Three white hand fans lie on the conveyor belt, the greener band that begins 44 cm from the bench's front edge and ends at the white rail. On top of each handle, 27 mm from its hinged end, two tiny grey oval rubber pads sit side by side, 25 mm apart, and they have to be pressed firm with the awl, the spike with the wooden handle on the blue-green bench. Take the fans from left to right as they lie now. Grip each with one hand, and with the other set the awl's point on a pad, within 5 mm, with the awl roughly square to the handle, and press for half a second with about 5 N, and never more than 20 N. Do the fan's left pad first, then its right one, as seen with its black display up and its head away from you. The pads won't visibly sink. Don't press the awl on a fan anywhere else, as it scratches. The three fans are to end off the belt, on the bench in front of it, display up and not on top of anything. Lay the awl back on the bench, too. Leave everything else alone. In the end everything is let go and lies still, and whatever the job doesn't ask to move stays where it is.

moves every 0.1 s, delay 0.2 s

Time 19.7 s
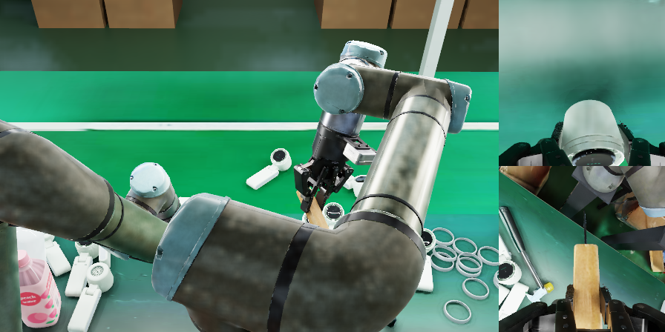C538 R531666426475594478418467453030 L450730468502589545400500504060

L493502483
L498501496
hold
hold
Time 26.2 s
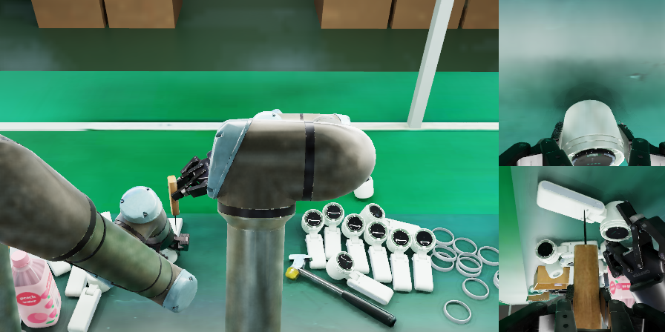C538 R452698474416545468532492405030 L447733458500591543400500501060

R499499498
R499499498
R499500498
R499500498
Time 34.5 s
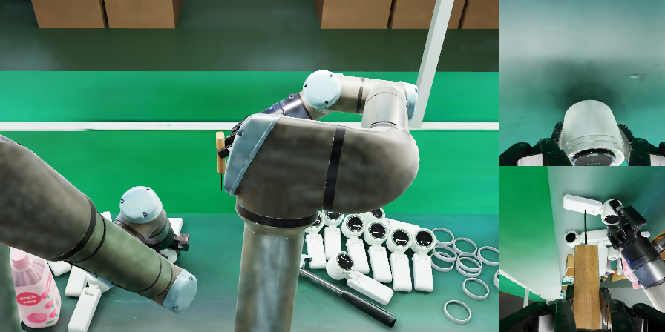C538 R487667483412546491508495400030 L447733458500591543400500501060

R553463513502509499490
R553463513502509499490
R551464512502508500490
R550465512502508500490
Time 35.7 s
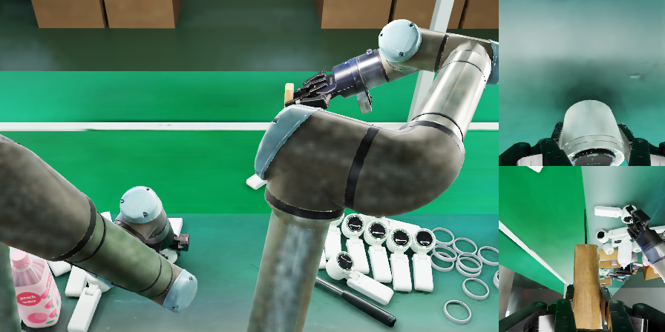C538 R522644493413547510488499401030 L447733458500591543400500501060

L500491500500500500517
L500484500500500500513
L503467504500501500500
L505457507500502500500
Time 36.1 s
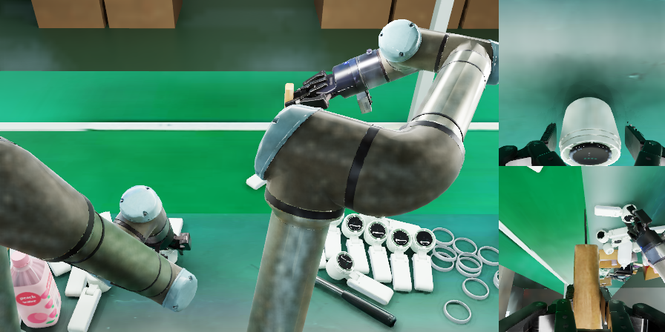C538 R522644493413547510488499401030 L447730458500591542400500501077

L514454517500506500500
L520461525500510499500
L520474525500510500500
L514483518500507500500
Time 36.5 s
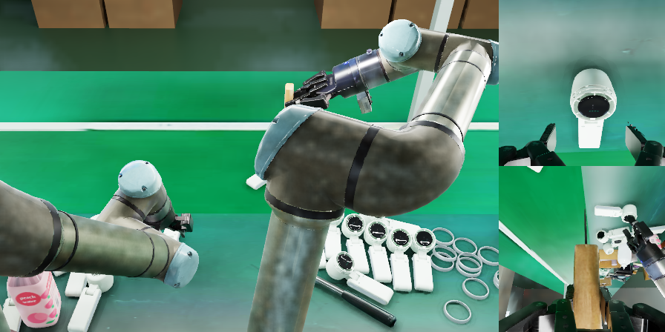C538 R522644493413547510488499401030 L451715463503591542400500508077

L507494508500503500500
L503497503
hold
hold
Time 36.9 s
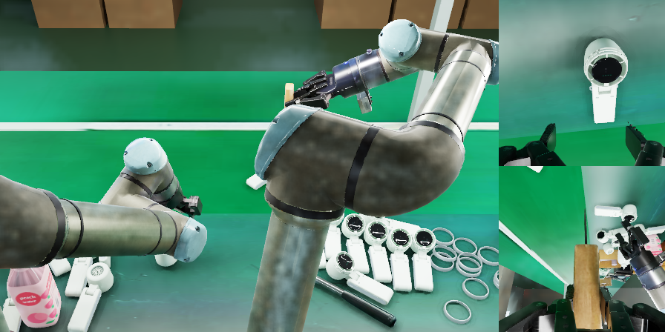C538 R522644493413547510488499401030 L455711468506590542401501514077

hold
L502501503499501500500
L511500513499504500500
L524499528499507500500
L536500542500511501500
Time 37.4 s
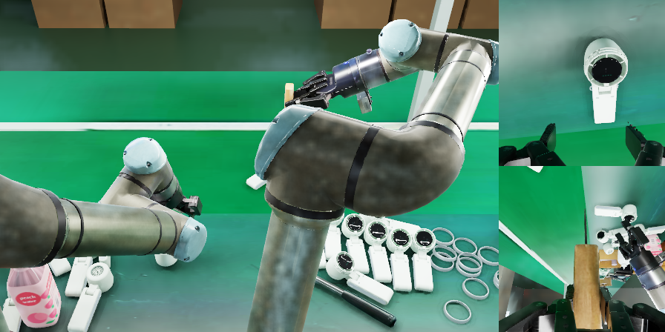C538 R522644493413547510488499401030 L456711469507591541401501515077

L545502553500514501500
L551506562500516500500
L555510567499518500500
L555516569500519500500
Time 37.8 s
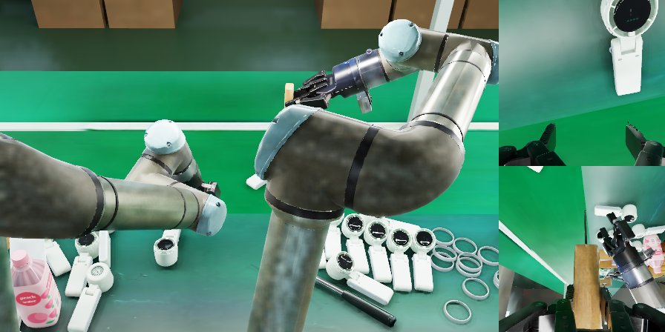C538 R522644493413547510488499401030 L471711488513591540405500531077

L554520567501520500500
L550525563501519499500
L546527558501518499500
L539527551502516499500
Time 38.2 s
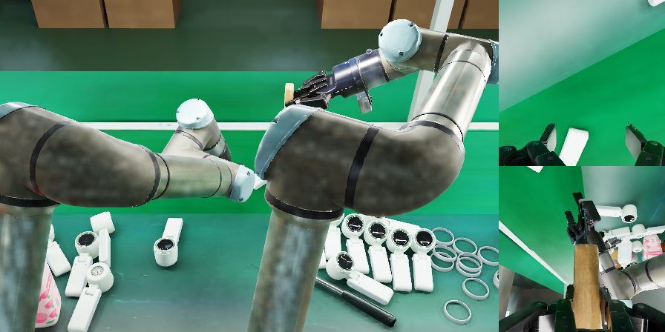C538 R522644493413547510488499401030 L490717513523590536416500554077

L531525541502513499500
L523521529501510499500
L514514518501506500500
L506508508
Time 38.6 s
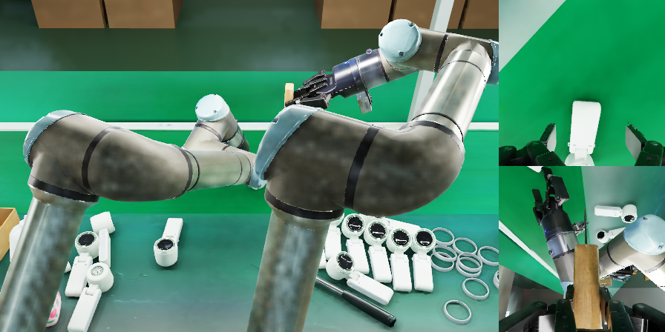C538 R522644493413547510488499401030 L502726529531589533427500568077

L501503502
hold
hold
hold
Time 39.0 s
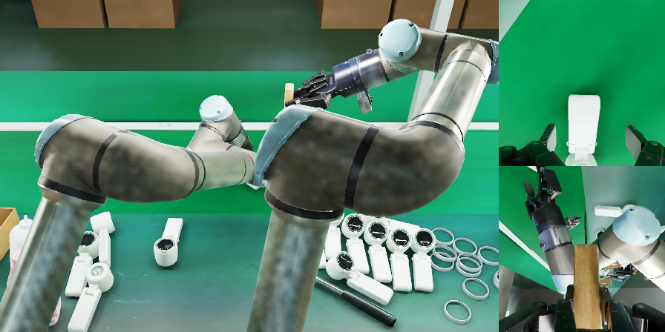C538 R522644493413547510488499401030 L503728531531589533428499569077

L503506501500501500492
L505512502500502500492
L505511502500502500492
L505510503
L506511504500502500500
L505510503
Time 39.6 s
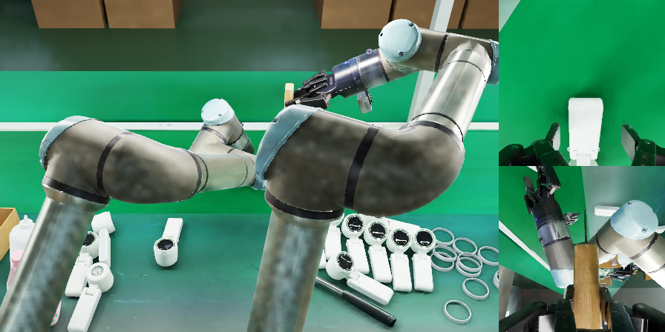C538 R522644493413547510488499401030 L504731532532589532429499571069

L505510502
L504510503
L505511503
L503507503
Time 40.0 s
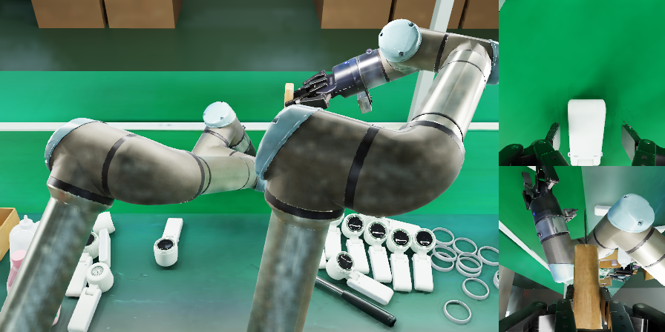C538 R522644493413548510488499401030 L506735533532589532431499572069

L502503501500500500460
L501501501500500500460
L500500500500500500460
L500499500500500500460
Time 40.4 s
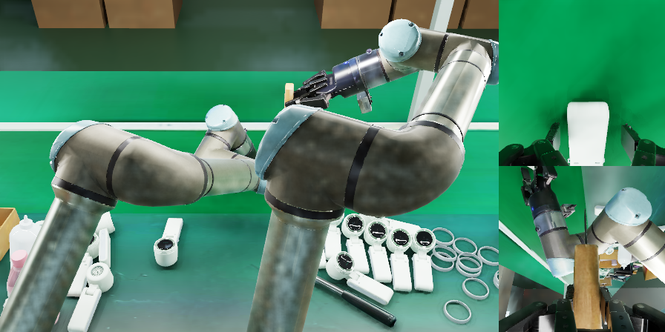C538 R522644493413548510488499401030 L507737534532589532431499572055

L500499500499500500461
L500498500499500500461
L500492498500499499461
L498486497
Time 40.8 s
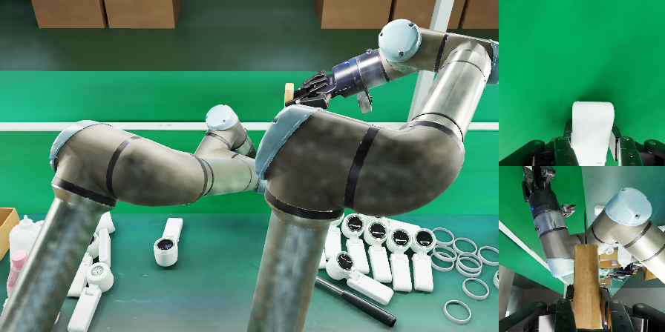C538 R522644493413548510488499401030 L507736534532589531431500572040

L493475487501495500490
L490469479500493500490
L490473477500492500490
L492480482500494499490
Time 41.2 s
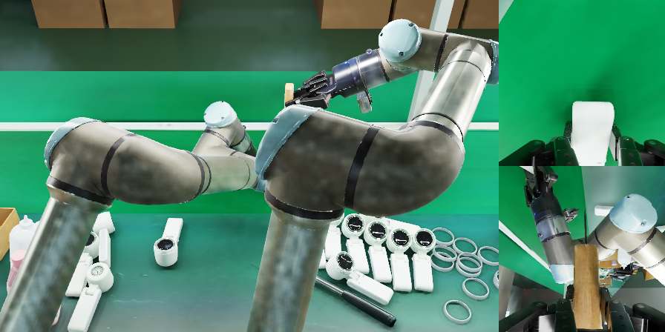C538 R522644493413548510488499401030 L505730529530589533427500568040

L496490490500496500490
L498494496
L501497500
L501497501
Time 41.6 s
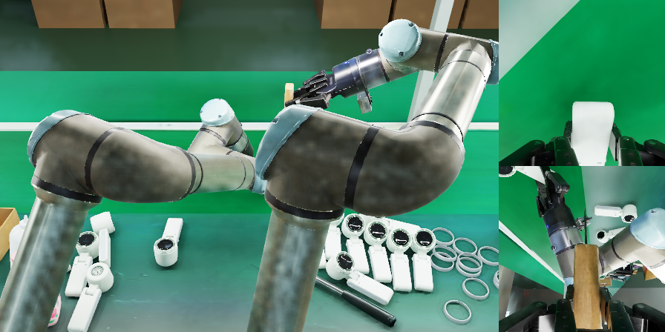C538 R522644493413548510488499401030 L503726525529589534423500564040

L501497501
L500497501
hold
hold
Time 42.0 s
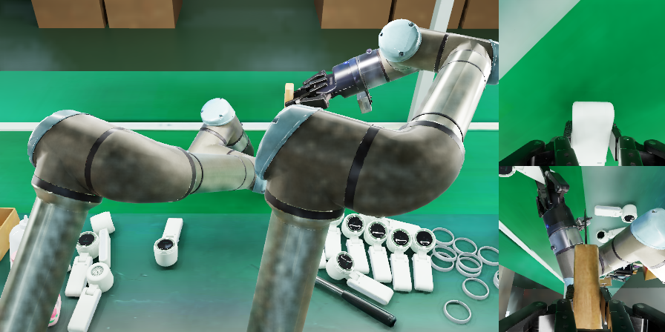C538 R522644493413548510488499401030 L503725525529589534423500564040

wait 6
L500501497
L499503487499496500490
L497506473499492501490
L494508458498487501490
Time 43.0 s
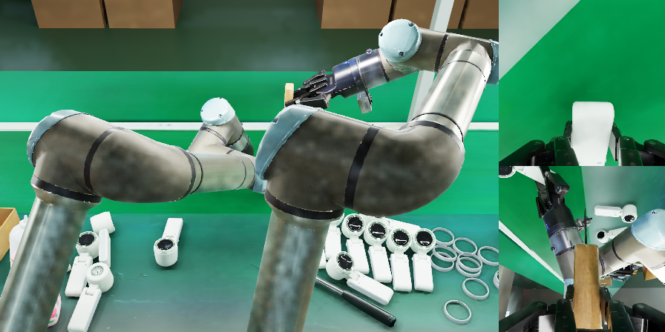C538 R522644493413548510488499401030 L503725524528589535423500563040

L489510447498485502490
L484511438497482501490
L479512432498480501490
L472511429499479501490
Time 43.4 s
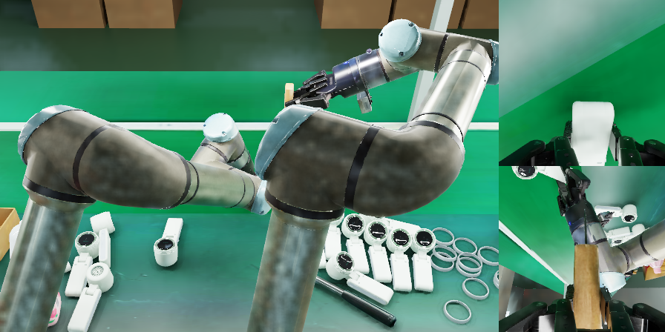C538 R522644493413548510488499401030 L499729506520591537412500548040

L466511428501479501490
L462509431502480501490
L460509435502481500490
L461506443503483499490
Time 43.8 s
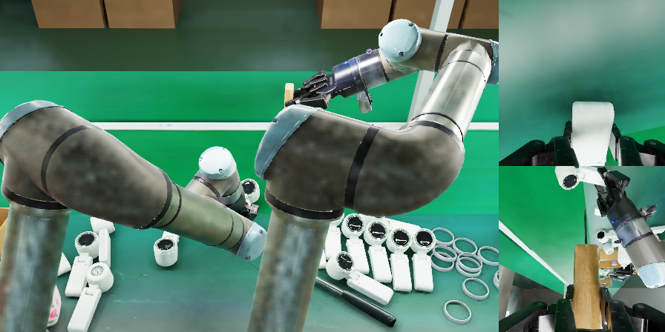C538 R522644493413548510488499401030 L488733479509591541403499523040

L465505453503485499490
L472503465503489499490
L482503479501493500490
L492502491
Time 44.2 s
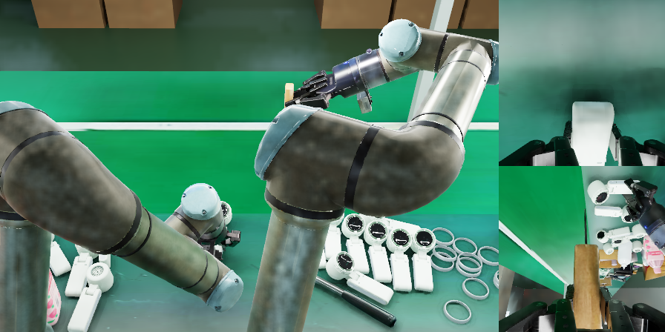C538 R522644493413548510488499401030 L476734461501589545400500503040

L499501498
hold
hold
hold
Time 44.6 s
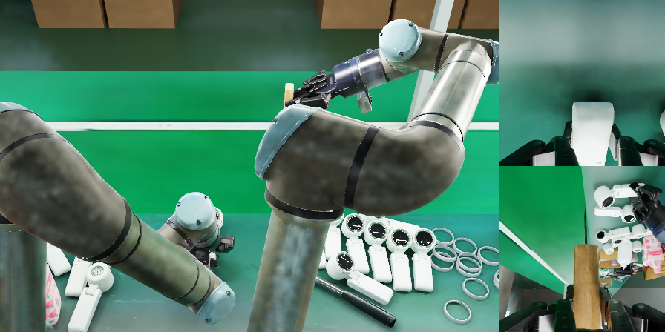C538 R522644493413548510488499401030 L474735458500589545400500501040

L500502499
L500503499499500500490
L500504499
L499504499498500500490
L499503500
L499503500498500500490
L500502500
L500502500
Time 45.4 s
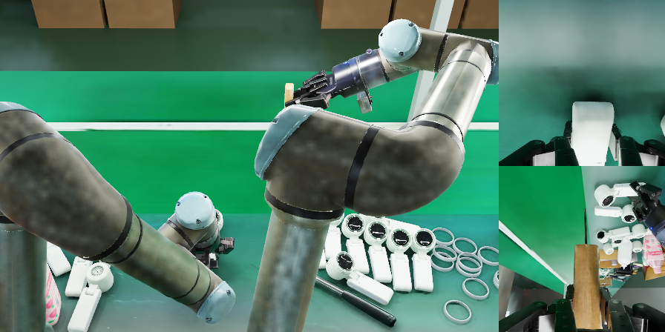C538 R522644493413548510488499401030 L474736458500590544400500501040

hold
hold
R490512498500497500490
R464544492500490500490
R430585478500481501490
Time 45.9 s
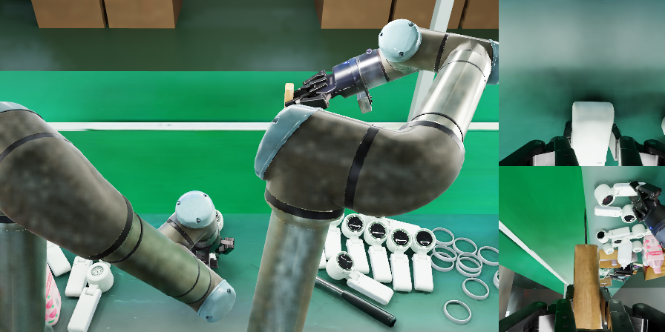C538 R521645493413547510489499401030 L474736458500590543400500501040

R405615460500474501490
R435579468500482501490
R437575458500482501490
R441570452500483501490
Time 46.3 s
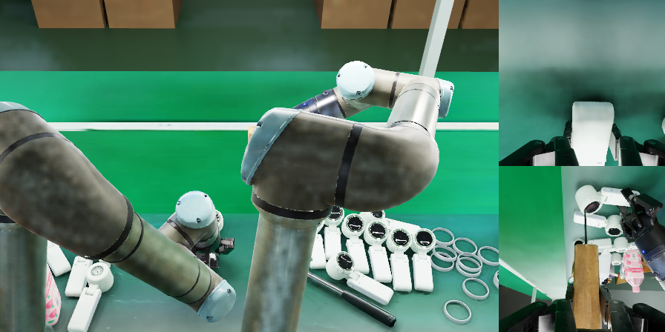C538 R494677481413547487515500401030 L474736458500590543400500501040

R439571447499483501490
R473532474500492500490
R494509493
hold
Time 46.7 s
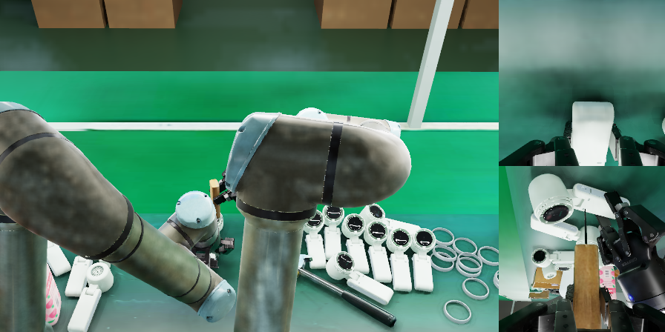C538 R477697466416546472531500405030 L474736458500590543400500501040

hold
hold
R499502501
R498502501
R498501501
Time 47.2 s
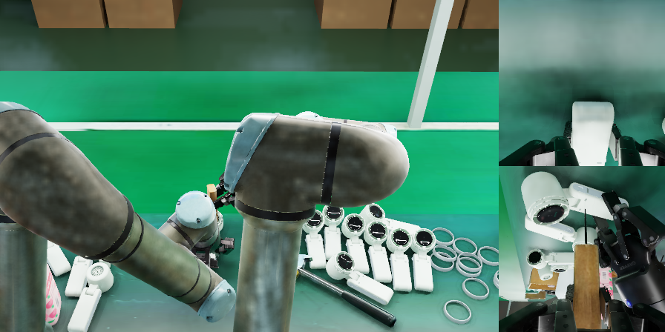C538 R477697466416546472532500405030 L474736458500590543400500501040

R497501501
R497501501
R497502501
R497501500
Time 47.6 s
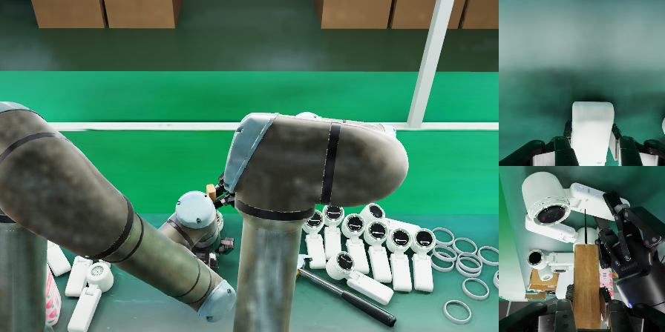C538 R476698466416546472532500405030 L474736458500590543400500501040

R498501500
R498501500
R498502500
R497502500
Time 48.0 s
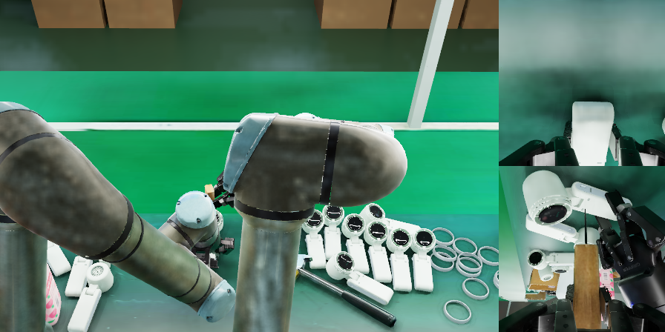C538 R475698466416546472532500405030 L474736458500590543400500501040

R497502500
R497502500
R497502500
R497502500
R497502499
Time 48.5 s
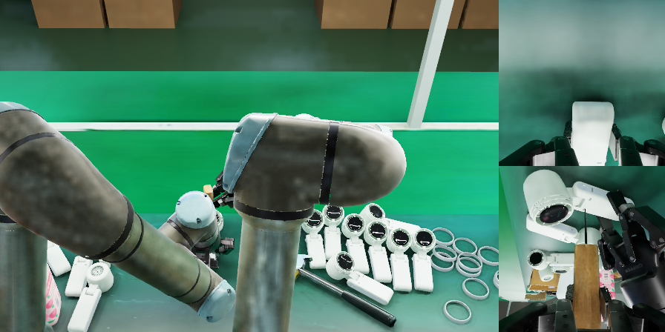C538 R475698466416546472532501405030 L474736458500590543400500501040

R497502499
R496502499
R496502500
R497502500
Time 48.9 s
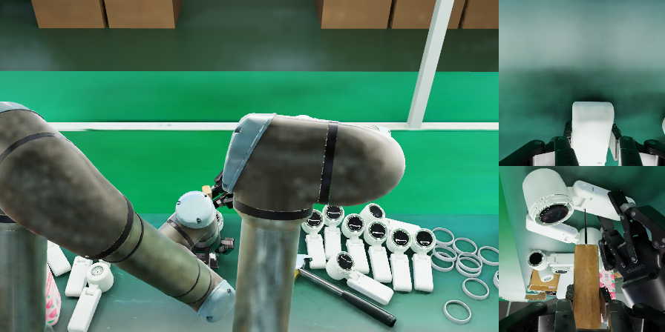C538 R474699466416546472532501405030 L474736458500590543400500501040

R498502500
R498502499
R498502499
R498502499
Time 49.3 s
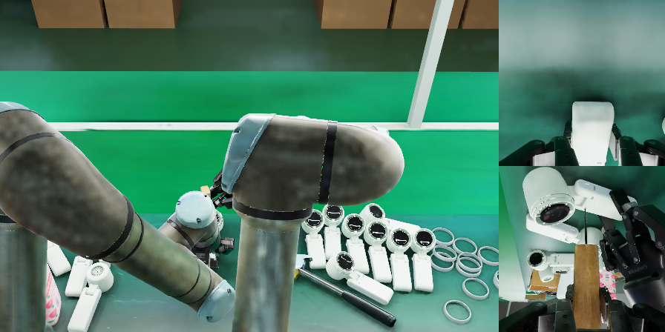C538 R473699466416546472532501405030 L474736458500590543400500501040

R498501500
R498501499
R498501499
R498501499
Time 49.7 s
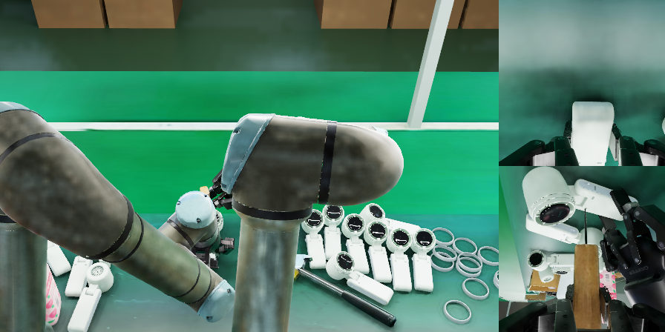C538 R472700466416546472532500405030 L474736458500590543400500501040

R498501499
R499501499
R499501499
R498501499
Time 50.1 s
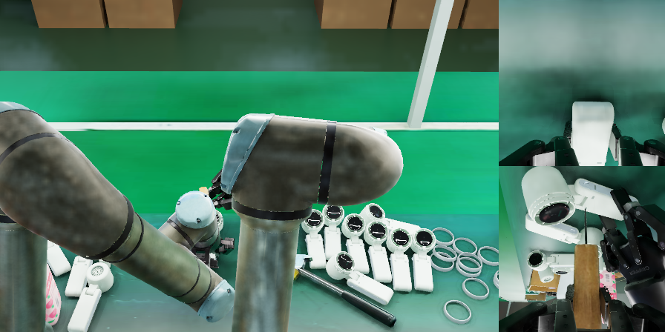C538 R472700466416546472532500405030 L474736458500590543400500501040

R498502499
R498502499
hold
R498501499
R498501499
R498501499
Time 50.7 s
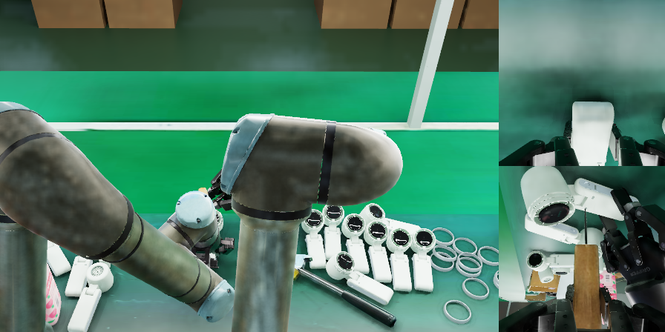C538 R472700466416546472532501405030 L474736458500590543400500501040

R499501499
R499502499
R499502499
hold
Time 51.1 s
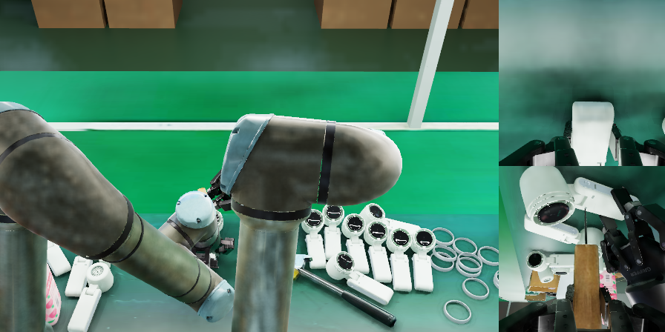C538 R471701466416546472532500405030 L474736458500590543400500501040

R500500500
hold
hold
hold
hold
R500501500
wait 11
R500499500
R500497500
R507492499
R515488499
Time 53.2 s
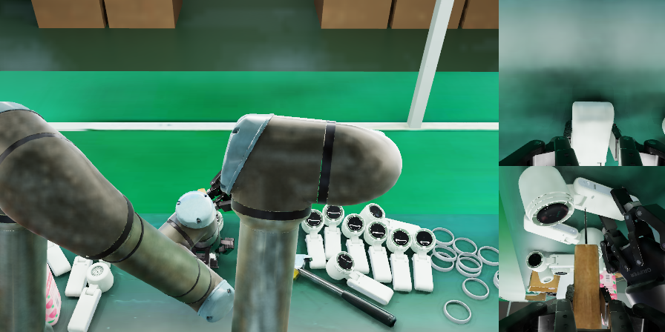C538 R471701466416546472532500405030 L474736458500590543400500501040

R515490500
R509496500
R504500500
R505500500
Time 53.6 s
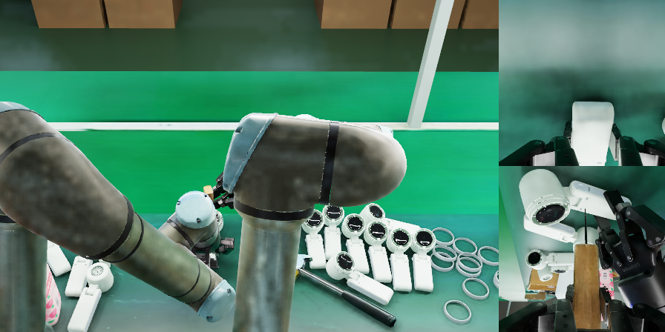C538 R475698465416546471532500405030 L474736458500590543400500501040

R504501500
R503501500
R502502500
R502502500
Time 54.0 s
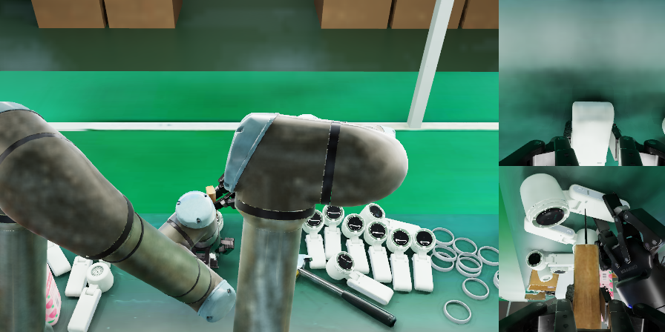C538 R476699466416546472532500405030 L474736458500590543400500501040

R502503500
R502503500
R502502500
R501502499
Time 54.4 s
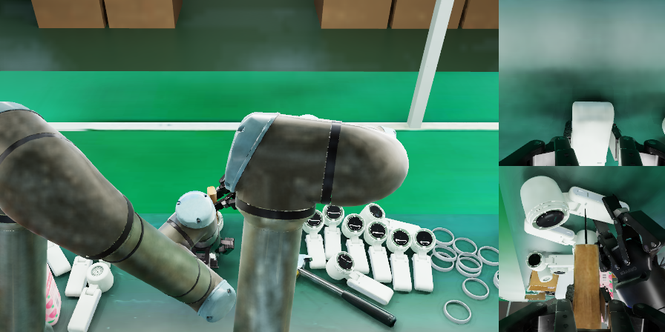C538 R477699466416546472532500405030 L474736458500590543400500501040

R501502499
R500503500
R500502500
R500503500
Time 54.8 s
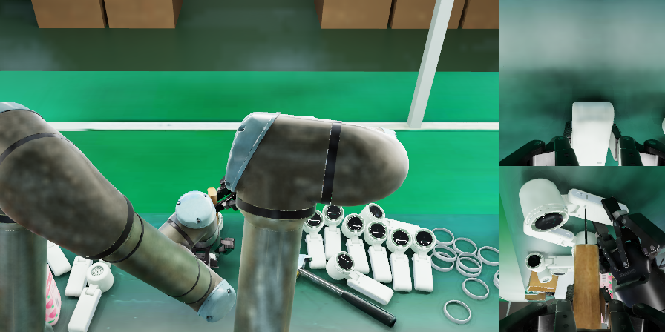C538 R477700465416546472532500405030 L474736458500590543400500501040

R500503500
R500502500
R500502500
hold
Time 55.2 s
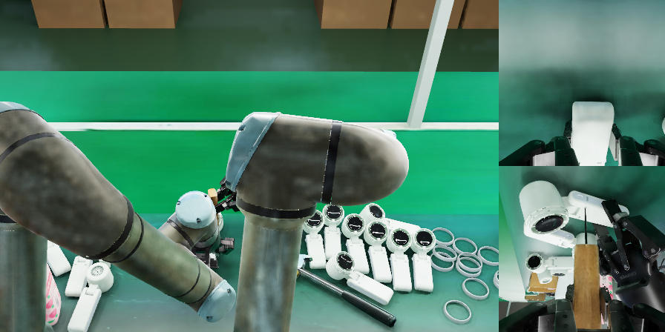C538 R477701466416546472532500405030 L474736458500590543400500501040

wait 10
R501495498
R502489497
R513477492500502500490
R523468489501503500490
R537464484501505500490
R543465481500505500490
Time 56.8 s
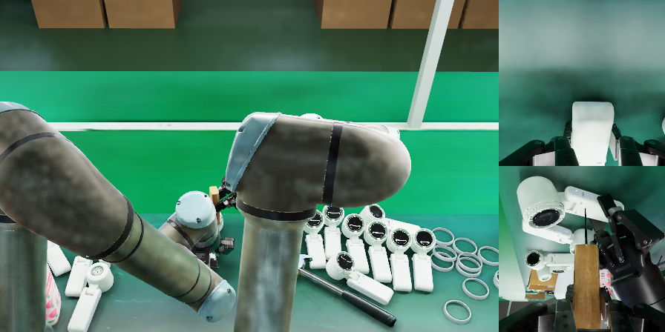C538 R481694463415546473530500405030 L474736458500590543400500501040

R549466480500505500490
R549466480500505500490
R549467481501505500490
R548466481501506499490
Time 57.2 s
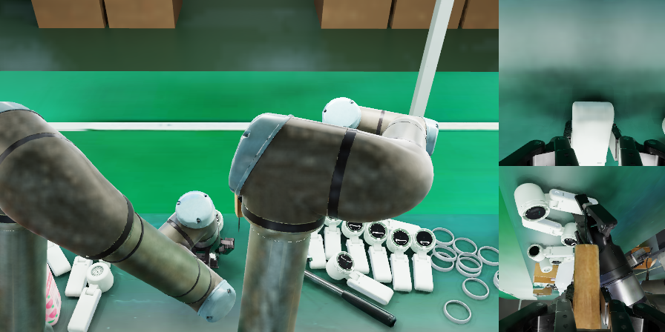C538 R498682457414546478524500403030 L474736458500590543400500501040

R548466481501505499490
R548466481500505499490
R549466481500505500490
R549466481501506500490
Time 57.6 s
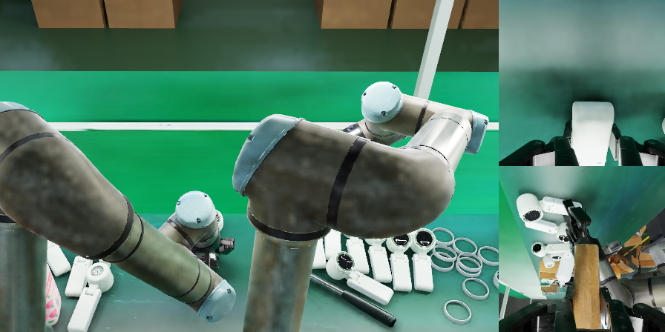C538 R516670450413546484518500402030 L474736458500590543400500501040

R549466481501506500490
R548466481501505499490
R548466480500505499490
R548466480500505499490
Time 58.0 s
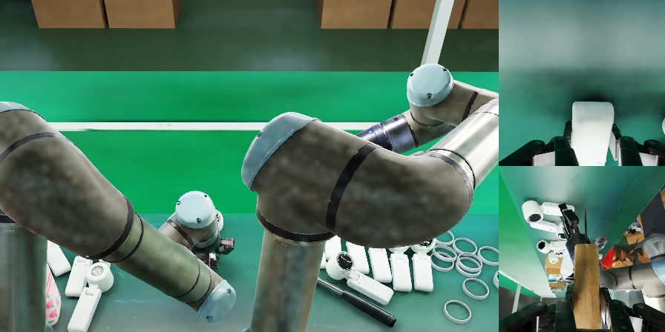C538 R534658444412546490511500401030 L474736458500590543400500501040

R549467480500506500490
R549467481501505500490
R549468481501505500490
R549467481500505500490
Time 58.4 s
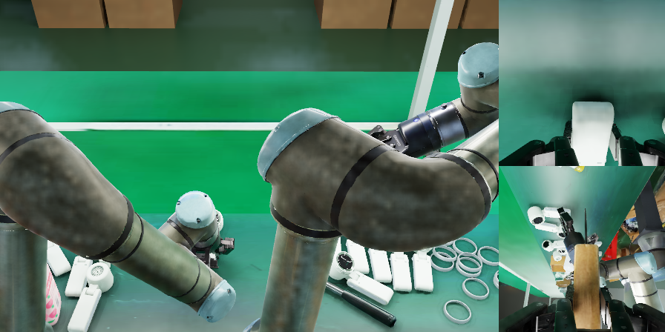C538 R552646437411546496504500400030 L474736458500590543400500501040

R549467481500506500490
R549467481500506500490
R548468481500505499490
R548468480500505499490
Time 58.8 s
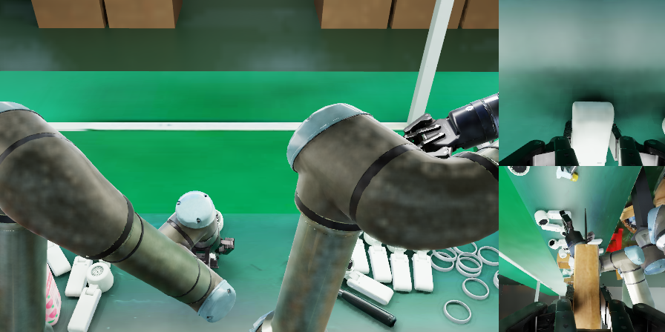C538 R570634431411546503497500400030 L474736458500590543400500501040

R547469481500505500490
R546469481500505500490
R535477487500504500490
R524484490
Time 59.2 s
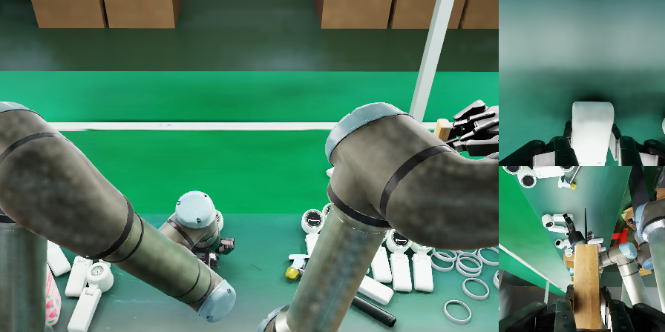C538 R588622424412547508491500400030 L474736458500590543400500501040

R510493496
R505497498
hold
hold
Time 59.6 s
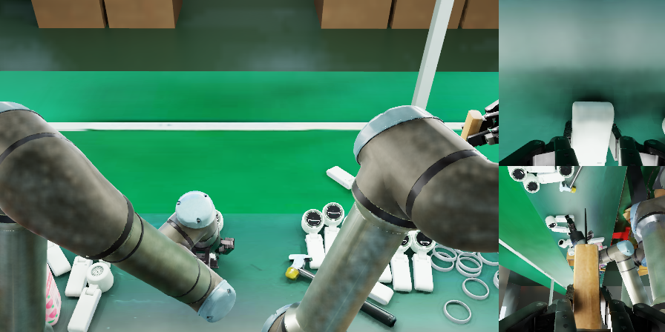C538 R594618422412547510489500401030 L474736458500590543400500501040

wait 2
L500500500499500500527
L500499500499500500527
L500492501500500500527
L502484502501500500522
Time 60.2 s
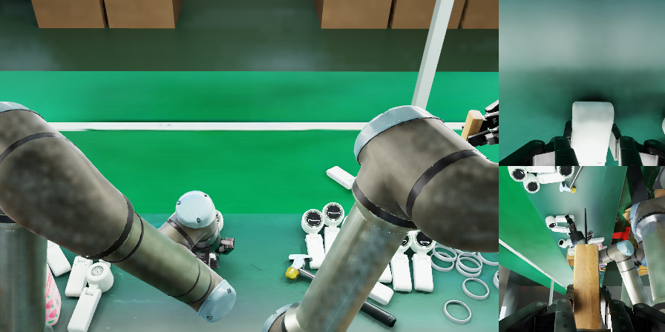C538 R594618422412547510489500401030 L474736458500591542400500501045

L508468509501498500510
L513459515500497499500
L521451525500494498521
L524453529500493498521
